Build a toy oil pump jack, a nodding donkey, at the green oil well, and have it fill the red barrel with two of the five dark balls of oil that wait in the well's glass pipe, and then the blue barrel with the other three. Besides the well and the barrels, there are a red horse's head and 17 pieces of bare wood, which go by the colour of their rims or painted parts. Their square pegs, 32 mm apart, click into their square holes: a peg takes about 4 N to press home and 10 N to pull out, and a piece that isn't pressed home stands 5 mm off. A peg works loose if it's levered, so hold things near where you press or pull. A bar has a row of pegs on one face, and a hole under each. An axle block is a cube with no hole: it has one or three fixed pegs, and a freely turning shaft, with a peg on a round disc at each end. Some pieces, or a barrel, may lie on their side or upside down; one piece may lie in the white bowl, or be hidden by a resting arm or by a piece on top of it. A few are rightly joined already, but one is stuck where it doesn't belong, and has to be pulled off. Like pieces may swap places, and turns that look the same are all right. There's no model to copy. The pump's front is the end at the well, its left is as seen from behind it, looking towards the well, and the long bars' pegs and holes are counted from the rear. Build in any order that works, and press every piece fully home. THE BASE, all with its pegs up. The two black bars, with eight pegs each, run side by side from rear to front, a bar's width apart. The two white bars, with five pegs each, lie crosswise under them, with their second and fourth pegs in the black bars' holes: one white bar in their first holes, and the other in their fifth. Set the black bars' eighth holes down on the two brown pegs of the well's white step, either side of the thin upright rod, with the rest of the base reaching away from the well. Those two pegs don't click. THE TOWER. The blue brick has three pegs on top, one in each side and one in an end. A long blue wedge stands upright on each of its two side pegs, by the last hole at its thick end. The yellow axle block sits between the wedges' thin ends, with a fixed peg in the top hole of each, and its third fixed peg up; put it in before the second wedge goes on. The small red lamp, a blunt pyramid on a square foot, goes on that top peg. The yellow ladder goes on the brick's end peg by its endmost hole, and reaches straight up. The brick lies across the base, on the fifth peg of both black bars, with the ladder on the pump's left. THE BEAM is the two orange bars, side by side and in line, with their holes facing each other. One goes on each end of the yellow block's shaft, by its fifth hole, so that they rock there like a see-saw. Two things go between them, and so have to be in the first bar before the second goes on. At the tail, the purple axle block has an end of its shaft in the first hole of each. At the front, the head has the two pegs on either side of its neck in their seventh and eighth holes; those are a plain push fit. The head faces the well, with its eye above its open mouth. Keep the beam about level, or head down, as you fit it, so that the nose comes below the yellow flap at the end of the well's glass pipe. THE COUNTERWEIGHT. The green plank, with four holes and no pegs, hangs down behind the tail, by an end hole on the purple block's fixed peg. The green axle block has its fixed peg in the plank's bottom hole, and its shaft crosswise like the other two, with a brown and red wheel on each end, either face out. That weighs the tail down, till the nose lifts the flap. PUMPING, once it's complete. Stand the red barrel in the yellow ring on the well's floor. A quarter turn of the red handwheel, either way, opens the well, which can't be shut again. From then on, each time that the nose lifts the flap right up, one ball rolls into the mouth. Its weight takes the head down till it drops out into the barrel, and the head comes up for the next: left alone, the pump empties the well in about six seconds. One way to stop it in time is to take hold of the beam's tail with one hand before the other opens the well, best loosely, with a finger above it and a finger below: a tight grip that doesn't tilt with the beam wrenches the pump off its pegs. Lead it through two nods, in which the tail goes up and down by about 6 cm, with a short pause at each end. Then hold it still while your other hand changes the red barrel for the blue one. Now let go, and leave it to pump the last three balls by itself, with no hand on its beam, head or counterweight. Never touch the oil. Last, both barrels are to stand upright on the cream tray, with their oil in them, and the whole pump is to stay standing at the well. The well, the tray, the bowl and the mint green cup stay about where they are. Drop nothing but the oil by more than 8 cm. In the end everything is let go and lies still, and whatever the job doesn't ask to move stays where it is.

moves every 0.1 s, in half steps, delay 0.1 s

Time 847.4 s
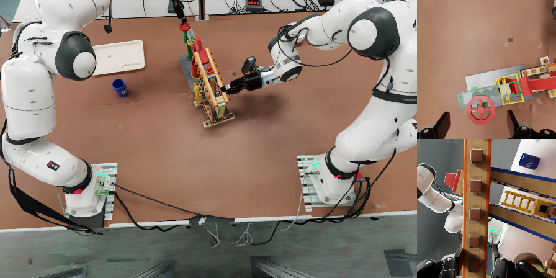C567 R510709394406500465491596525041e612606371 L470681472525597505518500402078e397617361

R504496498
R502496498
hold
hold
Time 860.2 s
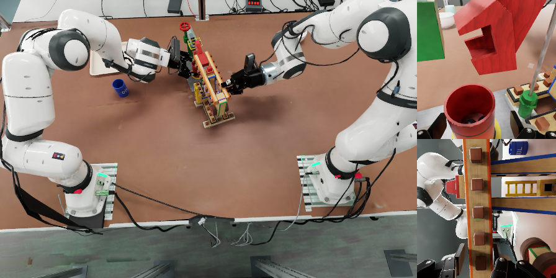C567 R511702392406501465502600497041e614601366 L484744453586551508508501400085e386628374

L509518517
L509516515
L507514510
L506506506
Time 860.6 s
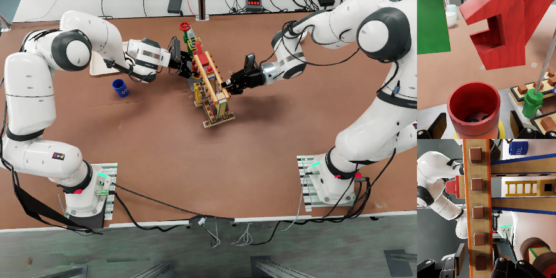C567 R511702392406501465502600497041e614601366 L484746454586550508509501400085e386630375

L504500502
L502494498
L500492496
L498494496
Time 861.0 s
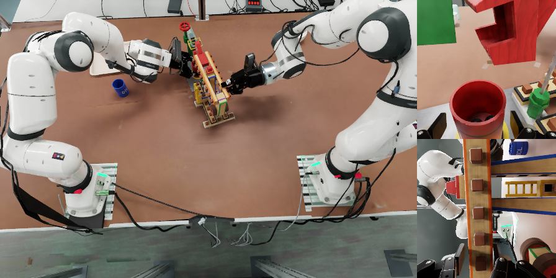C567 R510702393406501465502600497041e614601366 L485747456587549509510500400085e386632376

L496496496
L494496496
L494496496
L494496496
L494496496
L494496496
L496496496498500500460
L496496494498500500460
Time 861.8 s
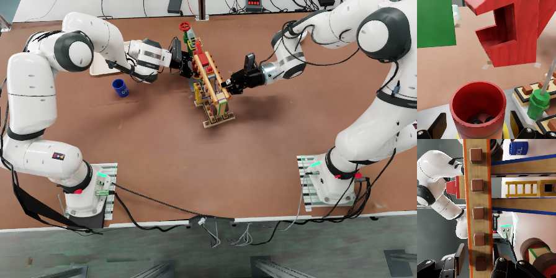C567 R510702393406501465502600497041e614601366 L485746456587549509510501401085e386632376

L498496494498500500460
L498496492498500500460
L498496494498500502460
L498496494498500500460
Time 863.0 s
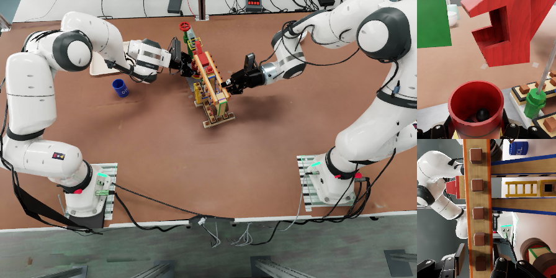C567 R510702393406501465502600497041e614601366 L485746455586550509510500400060e386631375

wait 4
L500492502
L498484502
L478472507
L457462510
L431462512
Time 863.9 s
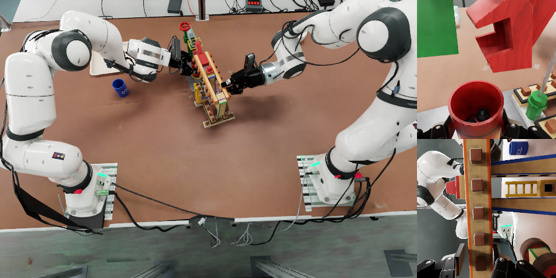C567 R510702393406501465502600497041e614601366 L484744456586549510510501401060e385630375

L413464509
L406470504496502502490
L404476500
L404480498496504502490
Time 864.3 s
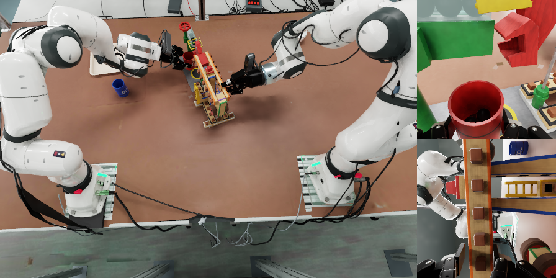C567 R510702393406501465502600497041e614601366 L473738461587549512513502401060e380626374

L406482499496504502490
L434488494496506502490
L434488496496506502490
L430486498496506502490
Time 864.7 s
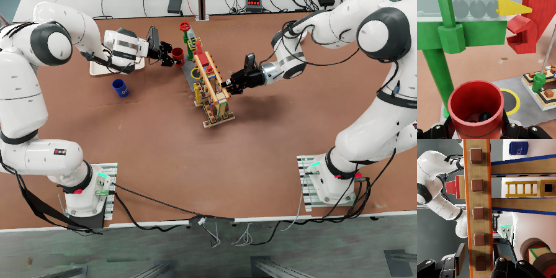C567 R510702393406501465502600497041e614601366 L459735464586548513514502401060e374622372

L420484501496504502490
L436486498496504502490
L430486498496504502490
L426486498496504504490
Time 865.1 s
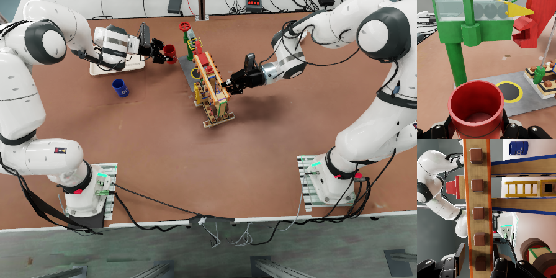C567 R510702393406501465502600497041e614601366 L449733467586548514515501401060e371620371

L416484501496506504490
L436488496496506502490
L432492500496504502490
L428498502
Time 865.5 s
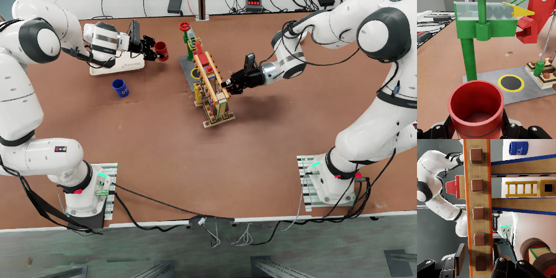C567 R510702393406501465502600497041e614601366 L438731469586549515516501401060e367619370

L418502505496504502490
L407506509
L403508514
L405512518
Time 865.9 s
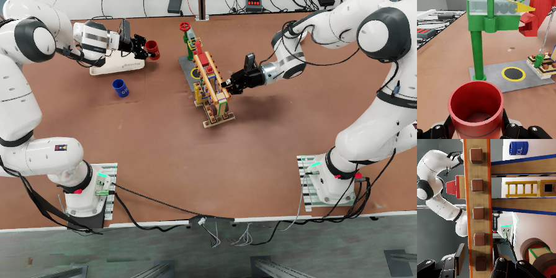C567 R510702393406501465502600497041e614601366 L426731471586549515517501401060e363619370

L435512514
L439518516498504500490
L437526520
L426532524
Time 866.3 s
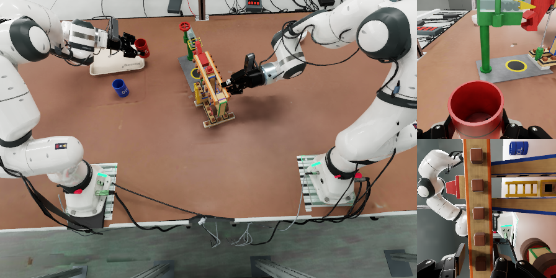C567 R510702393406501465502600497041e614601366 L413730473585549517518502402060e359619370

L441532521496506500490
L434534524496506500490
L430536526496506500490
L420536527496504500490
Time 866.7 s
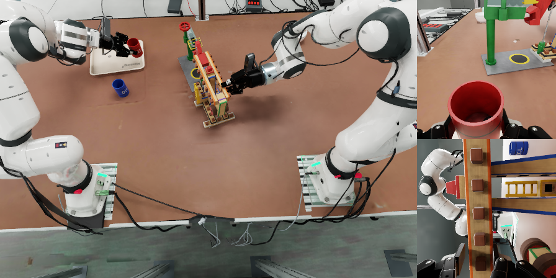C567 R510702393406501465502600497041e614601366 L403731476585549517519502402060e355621371

L439532522496504500490
L437536522496506500490
L439536520496506500490
L441538521496506500490
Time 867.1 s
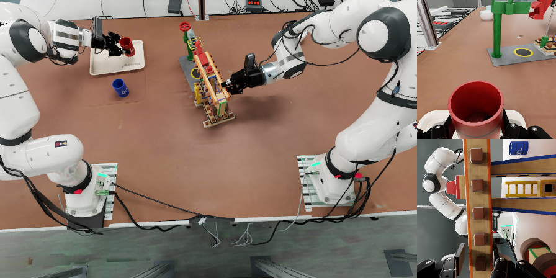C567 R510702393406501465502600497041e614601366 L392733479585549518520502402060e351625372

L453536515496506500490
L463542512496506500490
L473544508496508500490
L478546507496508500490
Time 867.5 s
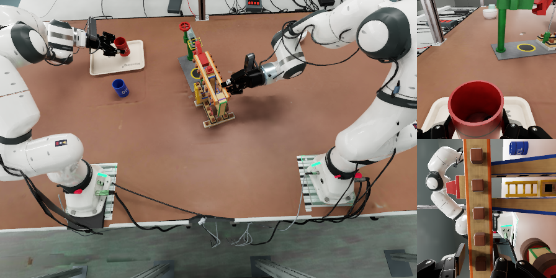C567 R510702393406501465502600497041e614601366 L385735481585549519521502402060e348629374

L484540505496508500490
L488540503496508502490
L494540502496508502490
L496542500496508502490
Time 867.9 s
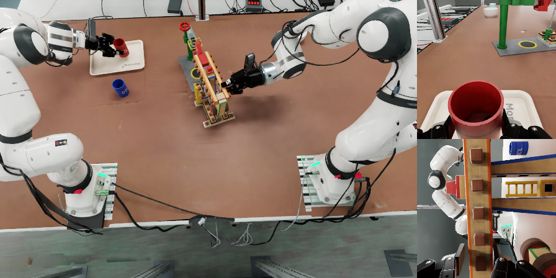C567 R510702393406501465502600497041e614601366 L382738482585549519521502402060e347632375

L498542498496508502490
L498542498496508502490
L498542498496508502490
L498538500498508502490
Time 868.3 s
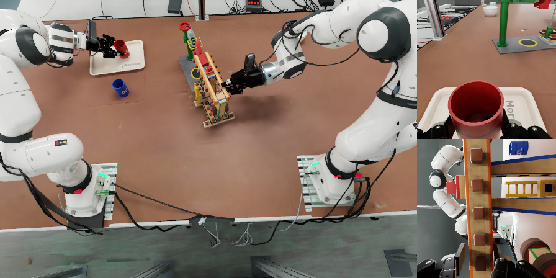C567 R510702393406501465502600497041e614601366 L382741482585549519521501402060e347633376

L498532500498508502490
L498528500498508502490
L498526498498508502490
L498526498498508502490
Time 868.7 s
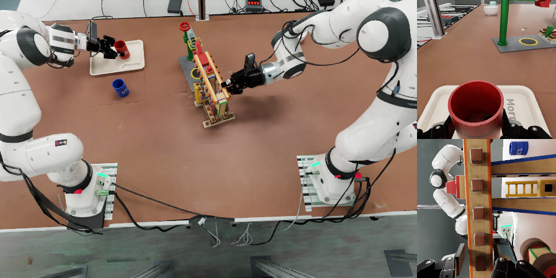C567 R510702393406501465502600497041e614601366 L382742482585549519521501402060e347634376

L498526498498508502490
L498522498498506502490
L498516500
L500508502
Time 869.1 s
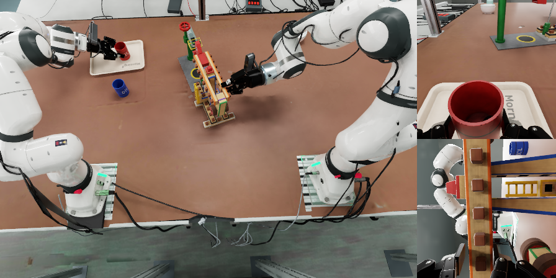C567 R510702393406501465502600497041e614601366 L382744482586549516519500402060e347636377

hold
L502496500
L502496498
L500496496
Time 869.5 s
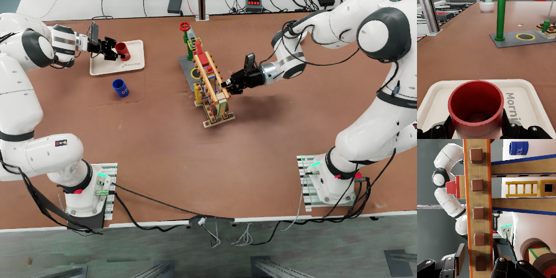C567 R510702392406501465502600497041e614601366 L382745482585550515518500402060e347638378

L498496496
L498496496
L498496496
L500496496
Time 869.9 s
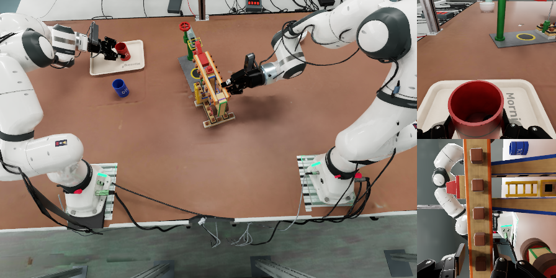C567 R510702392406501465502600497041e614601366 L382745482585550515518500402060e347638378

L500496496
L500496496
L500496496
L500496496
L500496496
L500496496
L500496496
L500498496
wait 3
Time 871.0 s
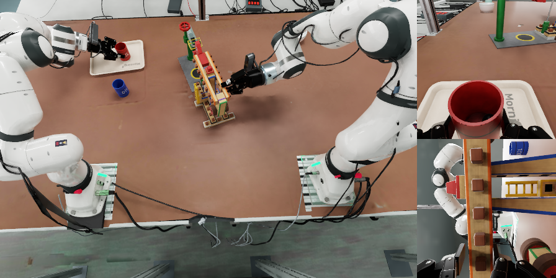C567 R510702392406501465502600497041e614601366 L382745482585550515518500402060e347637377

hold
hold
hold
hold
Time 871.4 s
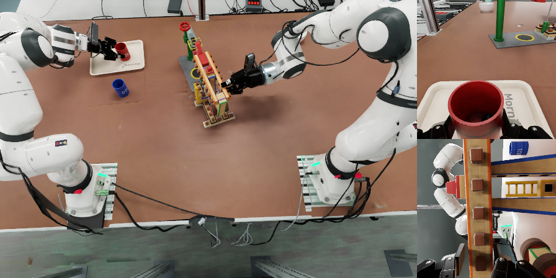C567 R510702392406501465502600497041e614601366 L382745481585550515518500402060e347637377

hold
hold
hold
hold
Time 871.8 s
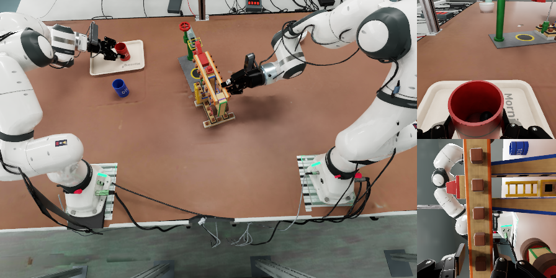C567 R510702392406501465502600497041e614601366 L382745481585550515518500402060e347637377

hold
hold
hold
hold
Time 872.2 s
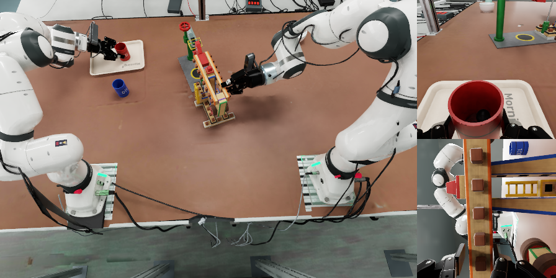C567 R510702392406501465502600497041e614601366 L382745481585550515518500402060e347637377

hold
hold
hold
hold
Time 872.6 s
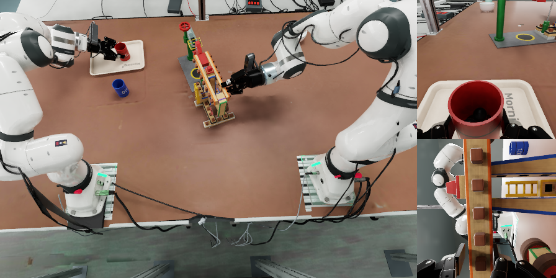C567 R510702392406501465502600497041e614601366 L382745482585550515518500402060e347637377

hold
hold
hold
L502500502500500500514
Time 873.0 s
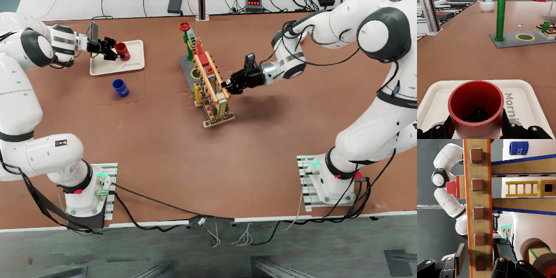C567 R510702392406501465502600497041e614601366 L382745482585550515518500402060e347637377

L502500502500500500512
L500500502500500500512
L500500502500500500507
hold
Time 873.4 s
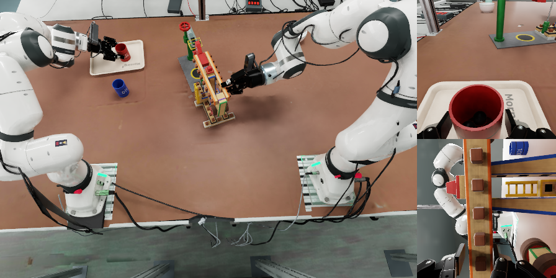C567 R510702392406501465502600497041e614601366 L382745482585550515518500402073e347637377

hold
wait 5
L492500500
L484496499
L468486496
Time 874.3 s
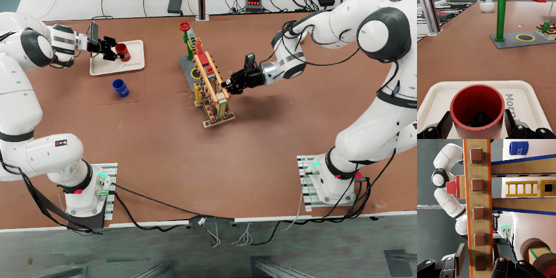C567 R510702392406501465502600497041e614601366 L382744482585550516518500402072e347637377

L454476491
L445464481
L442452473498506500500
L453440451498512500509
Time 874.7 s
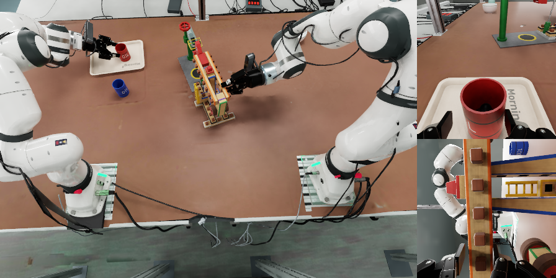C567 R510702392406501465502600497041e614601366 L375742482585550517519501402072e345636376

L468432432498518502509
L489440411498526504513
L506452394498532504505
L514466401498530504500
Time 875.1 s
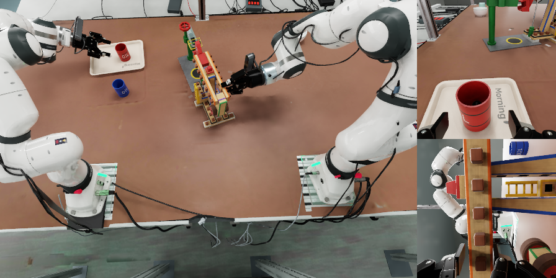C567 R510702392406501465502600497041e614601366 L369733475586550510511501401083e343631373

L516480395500534502500
L517492389500538502500
L514496399500536502500
L514498397500538502500
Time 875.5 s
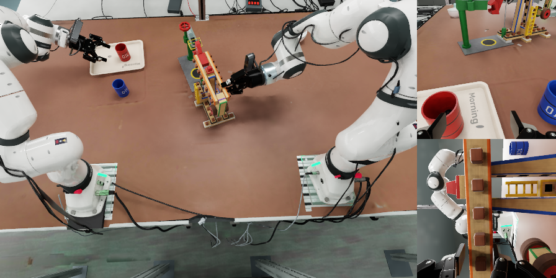C567 R510702392406501465502600497041e614601366 L371730462586551496495500400086e343626370

L514496393500540500500
L514496401500538500500
L514502399500538498500
L514508399500538498500
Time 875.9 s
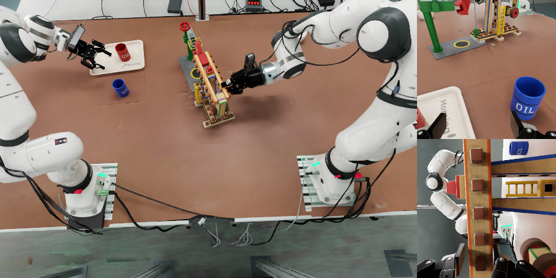C567 R510702392406501465502600497041e614601366 L373731450584551480477499403086e344624370

L513508407500534498500
L513516419500528498500
L510518428502522498500
L510518436502520498500e496488492
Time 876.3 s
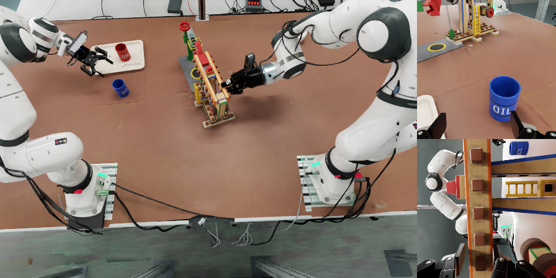C567 R510702392406501465502600497041e614601366 L374733439580550468463499407086e344624370

L507516444500516498500e493490490
L507512454502514498500
L504508468502510498500
L504510474504508500500
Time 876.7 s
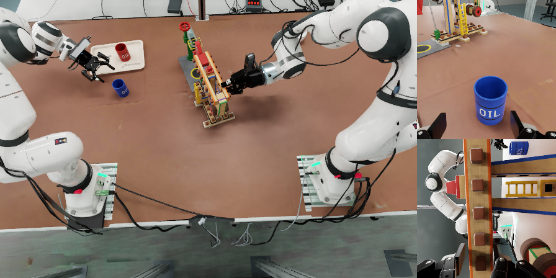C567 R510702392406501465502600497041e614601366 L375736433578550462457499410086e344624369

L503512476502506500500
L503516476502506500500e484496491
L504518474502506498500e481498491
L505516476502506498500
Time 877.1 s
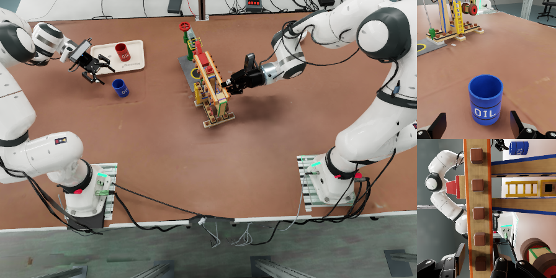C567 R510702392406501465502600497041e614601366 L375738431577550460455498411086e343624369

L503512480
L503510486
L503510488
L505508490
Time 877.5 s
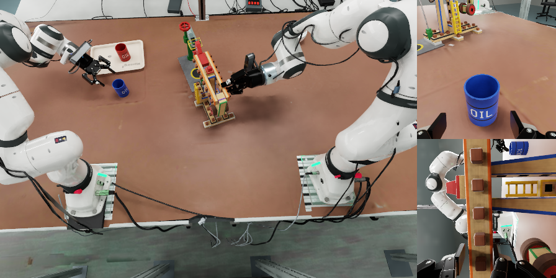C567 R510702392406501465502600497041e614601366 L375738429577550460455498411086e342624368

L502508492
L502504494
L500502496
hold
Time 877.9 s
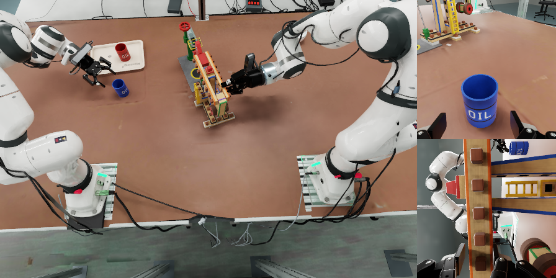C567 R510702392406501465502600497041e614601366 L376739428576550459453499412086e342624368

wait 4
L504504498
L510508495
L521514489
L531520484
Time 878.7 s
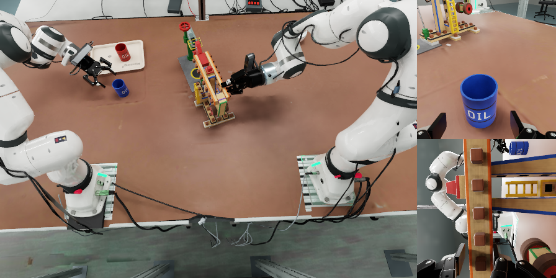C567 R510702392406501465502600497041e614601366 L376740427577550459453500412086e342624368

L537524480e496494494
L539522480502498500500e494494494
L533518484
L523512483
